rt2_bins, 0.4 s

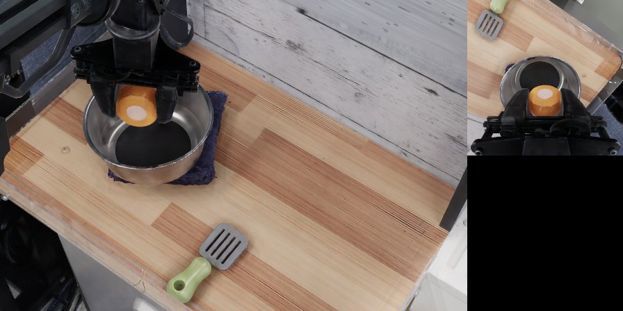R 313 117 105, -5 6 -100, -51 86 7, 34. Camera 48 -178 606, 45 33 -83, 59 -80 0

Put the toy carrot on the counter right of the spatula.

0 127 84 131 132 126 129 148
